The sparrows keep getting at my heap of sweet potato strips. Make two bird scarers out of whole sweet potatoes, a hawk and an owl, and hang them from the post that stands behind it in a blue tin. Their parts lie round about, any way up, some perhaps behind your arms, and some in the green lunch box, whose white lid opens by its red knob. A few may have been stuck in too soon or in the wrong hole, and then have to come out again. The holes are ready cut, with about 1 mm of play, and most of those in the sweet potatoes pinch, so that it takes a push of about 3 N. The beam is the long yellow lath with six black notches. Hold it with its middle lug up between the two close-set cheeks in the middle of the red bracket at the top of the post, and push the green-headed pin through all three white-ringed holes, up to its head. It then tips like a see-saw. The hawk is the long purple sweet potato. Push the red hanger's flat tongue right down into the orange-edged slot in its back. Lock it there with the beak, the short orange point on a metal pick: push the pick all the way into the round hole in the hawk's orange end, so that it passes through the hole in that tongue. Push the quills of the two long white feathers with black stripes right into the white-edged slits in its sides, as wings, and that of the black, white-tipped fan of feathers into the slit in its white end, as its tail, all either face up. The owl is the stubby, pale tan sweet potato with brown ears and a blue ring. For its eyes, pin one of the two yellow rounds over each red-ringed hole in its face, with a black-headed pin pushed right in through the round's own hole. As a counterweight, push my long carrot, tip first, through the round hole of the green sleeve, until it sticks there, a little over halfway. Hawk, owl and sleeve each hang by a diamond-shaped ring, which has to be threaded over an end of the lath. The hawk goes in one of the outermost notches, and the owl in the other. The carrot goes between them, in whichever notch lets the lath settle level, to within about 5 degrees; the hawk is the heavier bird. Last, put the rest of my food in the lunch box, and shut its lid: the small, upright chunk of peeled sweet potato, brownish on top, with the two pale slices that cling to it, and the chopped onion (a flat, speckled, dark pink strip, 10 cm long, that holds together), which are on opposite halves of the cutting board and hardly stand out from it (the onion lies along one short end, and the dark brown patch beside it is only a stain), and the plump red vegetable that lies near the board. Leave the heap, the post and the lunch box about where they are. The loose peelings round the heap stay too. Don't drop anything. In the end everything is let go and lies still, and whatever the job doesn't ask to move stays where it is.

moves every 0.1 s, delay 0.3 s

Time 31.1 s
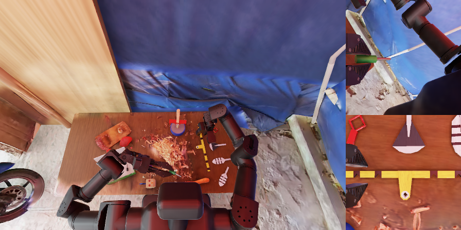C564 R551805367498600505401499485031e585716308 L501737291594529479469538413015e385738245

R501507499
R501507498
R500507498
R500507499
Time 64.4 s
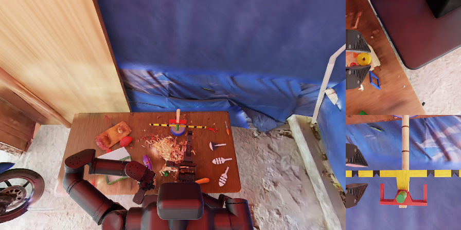C564 R526754353511499599500400499032e579767241 L462801279500600500410500544024e390704286

L500499501
hold
hold
L500499501500500500514
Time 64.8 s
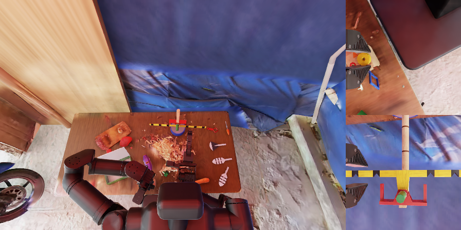C564 R526754353511499599500400499032e579767241 L462801279500600499410501544024e390704285

L500499501500500500511
L500499502501500500509
hold
hold
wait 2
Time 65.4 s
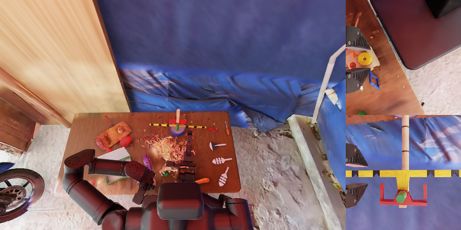C564 R526754353511499599500400499032e579767241 L462801279500600500410501544033e390703285

L499486501
L498473501500499500500
L493474504499496500500
L488481506499494499500
L478486509498489499486
L472487511497484500486
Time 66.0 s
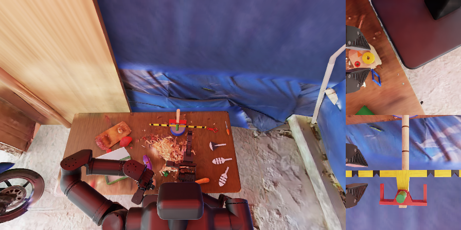C564 R526754353511499599500400499032e579767241 L461795279500600499409501542033e388701283

L468490513496482500489
L467492513496483500500
L466496513496482500500
L467499512496482499500
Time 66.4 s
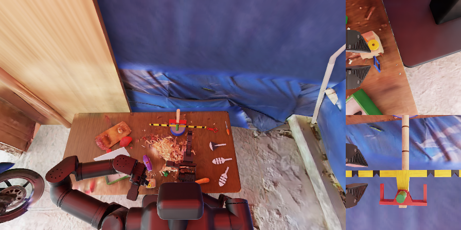C564 R526754353511499599500400499032e579767241 L453789283501600495404503526023e381698271

L466502511496482499500
L465504512495482500500
L465505512495482500500
L466507512496482500500
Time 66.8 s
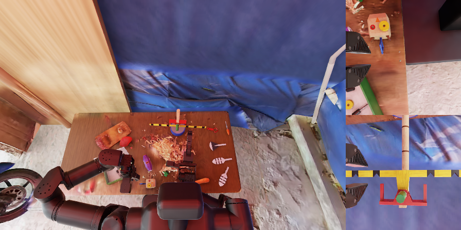C564 R526754353511499599500400499032e579767241 L440787288504599490400504502020e375699258

L466509511496482500500
L466511510495482499500
L469514509495483499500
L473516507496485500500
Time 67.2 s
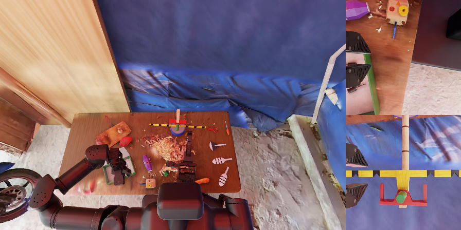C564 R526754353511499599500400499032e579767241 L426789293507599485403503476020e374700252

L478514504496488500500
L483511503497491499500
L487509503498493499500
L489508502498494500500
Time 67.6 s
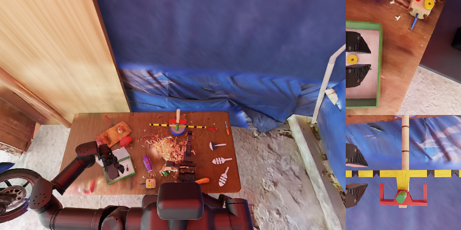C564 R526754353511499599500400499032e579767241 L415794298511598482411502455020e373701250

L492507501498496500500
L494506500498496500500
L494505500498497500500
L494505501499497500500
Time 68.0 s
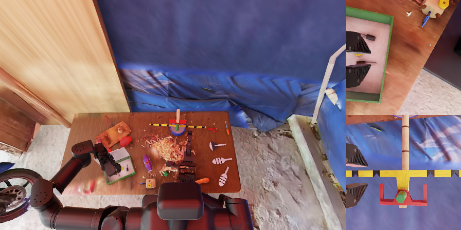C564 R526754353511499599500400499032e579767241 L409797300514597481415501447020e374701251

L495505501499497499500
L495505499499497499500
L497503499
L500502498
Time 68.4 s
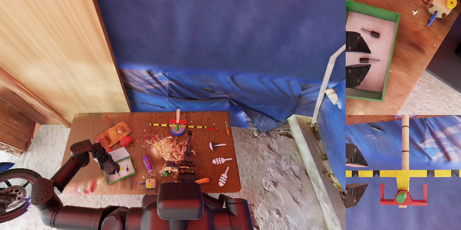C564 R526754353511499599500400499032e579767241 L407799301514597480418501443020e374701252

L501501498
L501501498
L501501498
L501501498
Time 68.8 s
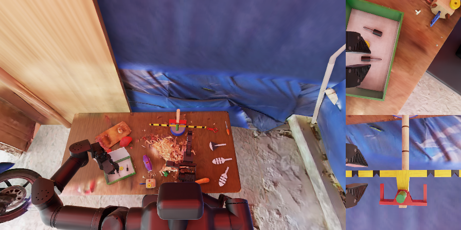C564 R526754353511499599500400499032e579767241 L406800301515597480419501441020e374702252

L501501498
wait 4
L501502499
L502505497499501500500
L502505497
L501505498
L501506497
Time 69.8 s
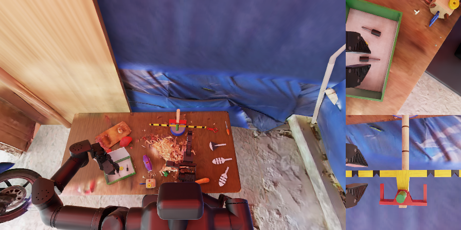C564 R526754353511499599500400499032e579767241 L407800300516597480419501442020e374702252

L502505497
L502505497500501500500
L501505497
L501504497
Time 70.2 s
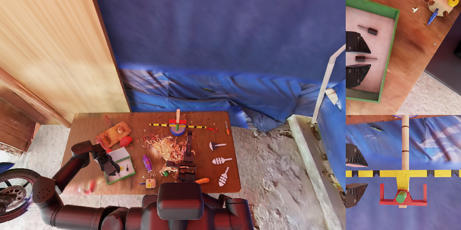C564 R526754353511499599500400499032e579767241 L407802299515597479418500442020e374702253

L502505498500501501500
L502506497
L502505497
L501505498500501500500
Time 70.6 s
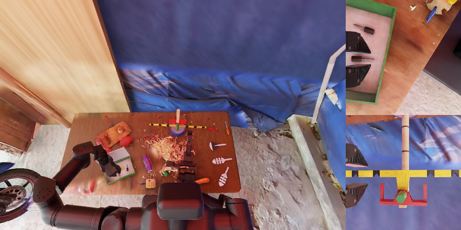C564 R526754353511499599500400499032e579767241 L408804298515597479418500443020e374702253

L501506498
L501505498
L501505498
L501506498
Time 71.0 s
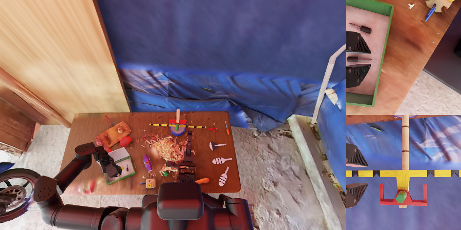C564 R526754353511499599500400499032e579767241 L409806297515597479417500444020e374702253

L501505498
L501505498
L501506498
L500506498
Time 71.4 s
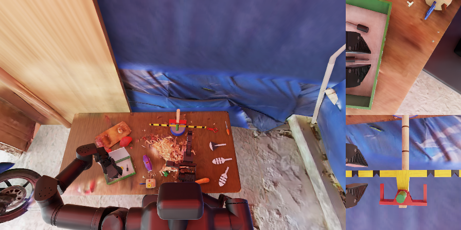C564 R526754353511499599500400499032e579767241 L410808296515597479417500444020e374703254

L500504500
L499503501
L498503501
L498503500
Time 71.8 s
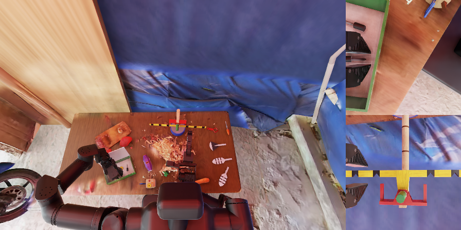C564 R526754353511499599500400499032e579767241 L410810295515597479417500444020e374703254

L499503501
L499503501
L498503501
L500500500
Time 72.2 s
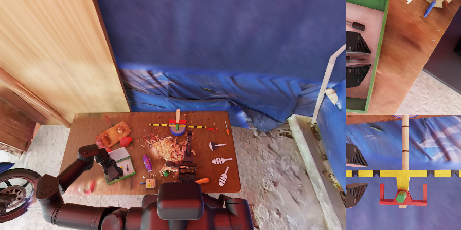C564 R526754353511499599500400499032e579767241 L410811295515596478417500444020e375703255

hold
L500499500
hold
hold
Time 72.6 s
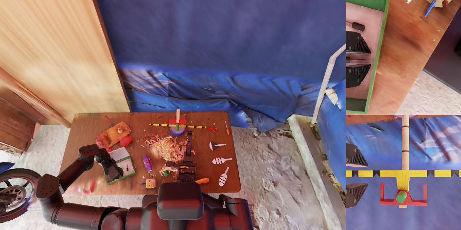C564 R526754353511499599500400499032e579767241 L410811295515597478417500444020e375703255

L498500502
L498500502
L499499501500500500480
L499499501500500500480
L499499502500500500486
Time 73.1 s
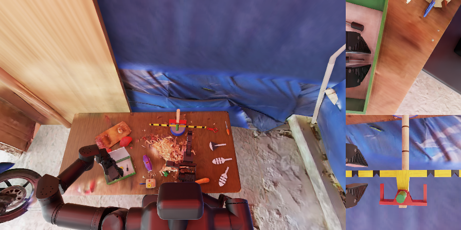C564 R526754353511499599500400499032e579767241 L411811294515596478417500444020e375703255

L499500502
hold
hold
hold
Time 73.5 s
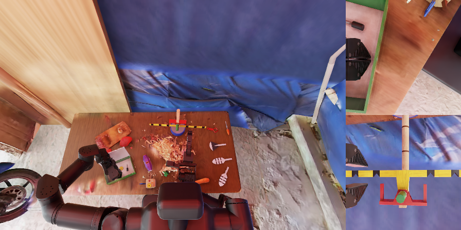C564 R526754353511499599500400499032e580767242 L410811294515596478417500444002e374703254

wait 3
R495500497501495498500 L500485500
R491500493502490497500 L501470501501501500497
R490500492502488496500 L503462503
R487499490503485495500 L506467505504505498497
R485499489504482495500 L509473507506508497497
R485500488504481494500 L512481508508511497497
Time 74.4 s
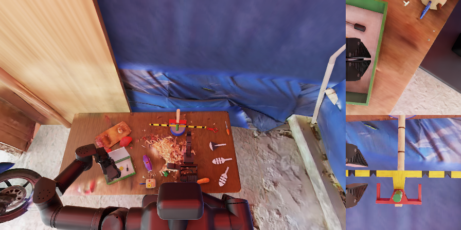C564 R524754351502498600497400498032e586765242 L410804294514596478417499445004e374702251

R485499488504482493500 L513487508509513497497
R485499488504483492500 L515490508509515496497
R485499488504483491500 L516491509510516496497
R486499488505483490500 L517491510511517496497
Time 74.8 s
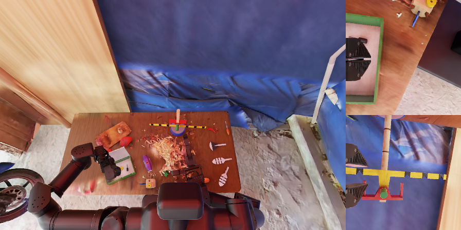C564 R517754347477494597492401491032e601758244 L413795296515597484411507456003e373702247

R486499488505484490500 L517490510511517496497
R486499489505484489500 L517490510510517496497
R486499489505484489500 L517490509510517496497
R487498490505485488500 L517491509510517496497
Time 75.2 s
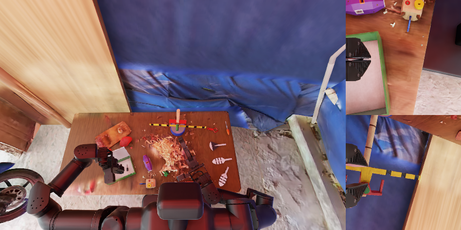C564 R510754342454493588482403483032e614749248 L420792299519598494404517479004e373701247

R486498489505486488500 L517491509511517496497
R486498489505486487500 L517490509511517497497
R486499490506487487500 L517490508510516496497
R487498491506487487500 L517490509510516496497
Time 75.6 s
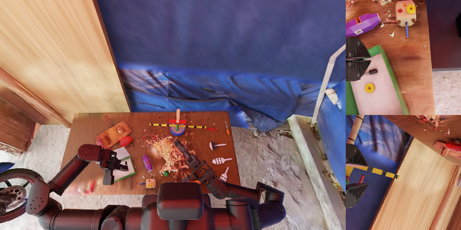C564 R504754337434497575472408472032e622739253 L426789303524597502403524505004e373700249

R487497490506488486500 L517490509511517496497
R487496491507488485500 L518490509511517496497
R486495491507488486500 L517490508510517496497
R486495492507489486500 L517490507510517497497
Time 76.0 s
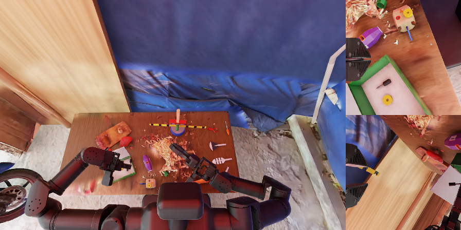C564 R497755332421507561462416461032e626732259 L433785306531594509409527531004e373699249

R486496491506490485500 L517490507511517497497
R485495491506490485500 L517490507511516496497
R484493491507490485500 L518490508510516495497
R484493491507490485500 L518490508510517496497
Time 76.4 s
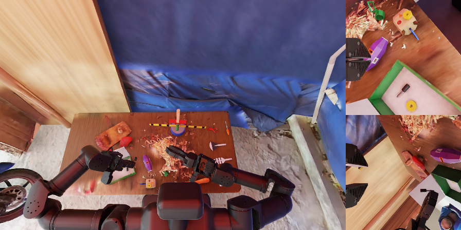C564 R491756328415522548452429448032e626727265 L439782309539591514421525556004e373698248

R483493490507490485500 L518491507511517496497
R483493490507491485500 L518491506511516496497
R482493490507492485500e472501533 L518492505510516496497
R482495489507492484500e467499535 L518493504509517496497
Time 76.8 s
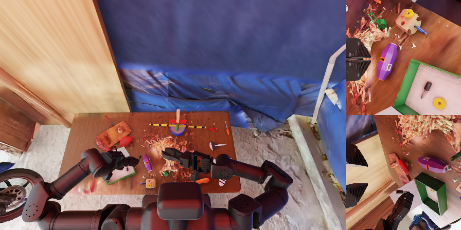C564 R485756323416539538445445437032e622725275 L446779313549586516439520577004e373699246

R482494490507492485500 L517493504509516496497
R488495495504495491500 L511497501505509497497
R490498496503496493500 L510498500504508497497
R492502496503497492500 L511496503505511497497
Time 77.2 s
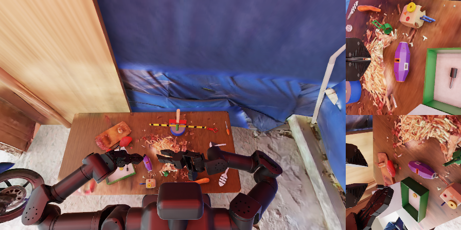C564 R479756318424556533442464427032e612725287 L453775316557580516460510591004e372700243

R490500495503496493500 L511496503505510497497
R494500497501498496500 L505499501503505499497
R495502500 L504500500502504499497
R495504501 L506498501503506499497
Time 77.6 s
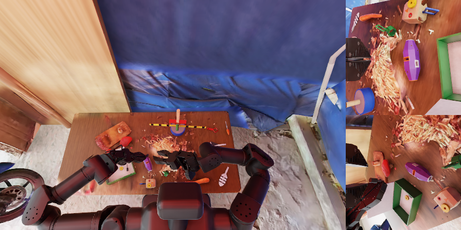C564 R475755316429563531443474423032e604723296 L457773317563576514474504596004e372701243

R495505502501499499500 L506498501503506498497
R495505501 L506498501503506498497
R495505501 L506499501503505499497
R496504501500500499500 L505499501503504499497
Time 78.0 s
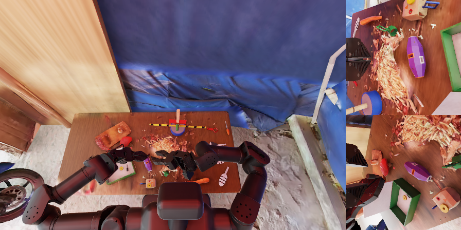C564 R473756316430565531443476422032e600722299 L459772318565575512482500598004e372701243

R498503500 L503500500501503499497
hold
hold
hold
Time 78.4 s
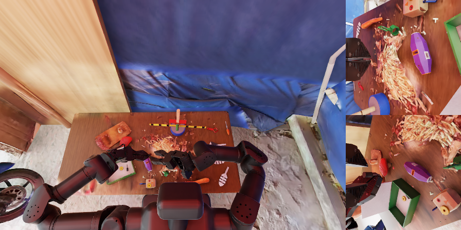C564 R471757317431565531443477421032e598723299 L461771319567573511488496599004e373701243

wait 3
R495505502
R492508504
R492509503499500500500
R494507503
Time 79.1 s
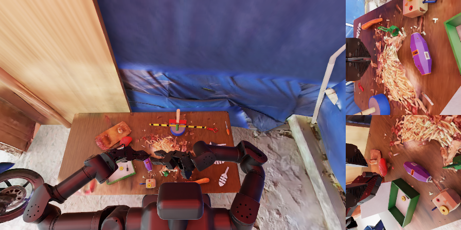C564 R471758317431565531443477421032e598723300 L461771319568573511489496599004e373701243

R494506502
R495506502499500501500
R495506502
R497504502
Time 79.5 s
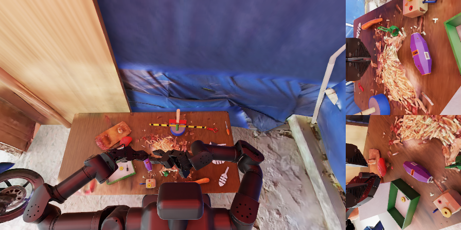C564 R468761318431566530443476421032e595724300 L461771319568573510489496599004e373701243

R497503501
R497503501
R498502501499500500468
R498501500499500500468
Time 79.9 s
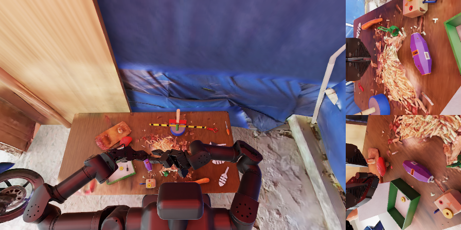C564 R467762319430565530443475421032e594725300 L461771319568573510489496599004e373701243

R499500500500500500477
R500500500501500500489
R500500500500500500489
R500500500500500500489
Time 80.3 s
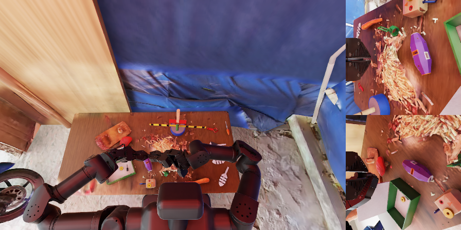C564 R466763319430566529443475422011e593725301 L461771319568573511489496599003e373701243

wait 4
L500500500500500500516
L500500500500500500516
L500500500500500500514
L500500500500500500506
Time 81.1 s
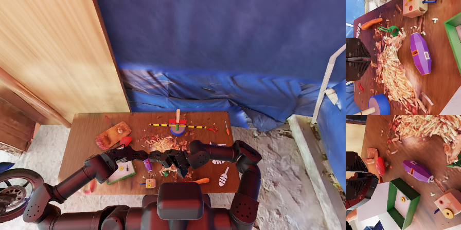C564 R466763319430566529443475422011e593725301 L461771319568573510489496599004e373701243

hold
hold
hold
hold
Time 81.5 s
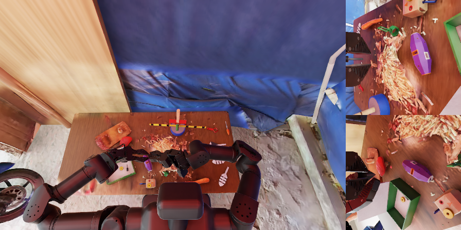C564 R466763319430566529443475422011e593725301 L461771319568573510489496599018e373701243

R499506486502494497490 L491489498
R498513473503488493490 L481479496
R497510477502490495490 L483482501
R497509478502490495490 L493492503
R498514473504487492490 L499498502
R498510478503490494490 L499499502
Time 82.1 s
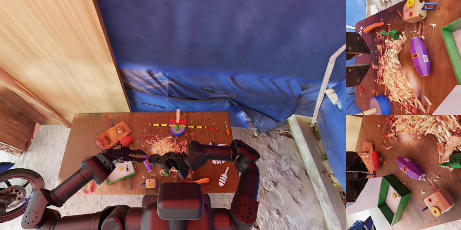C564 R465766313431569524450480416011e591724302 L457767317568573509489497599019e372702239

R498510478502491494490 L499499502
R498514472503488493490 L499498502
R497509478502490495490 L499498502
R498510479502490494490
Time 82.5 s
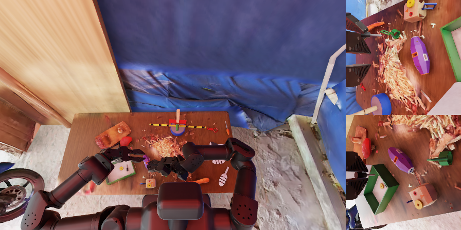C564 R464771304435574517461487409011e585723305 L457766317568573510489497599019e372702238

R499514473503487492490
R498510478502490495490
R498509480502491495490
R499512478503490494490
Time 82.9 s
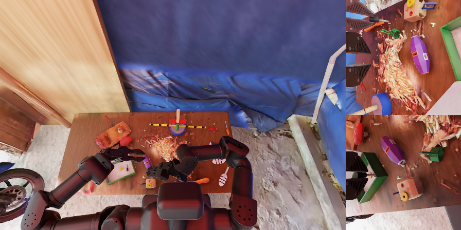C564 R463775295440579510474493404011e578721307 L456766318568573510489496599019e372702238

R498510477503490494490
R499510483502492495490
R499510486502493496490
R500510488501495497490
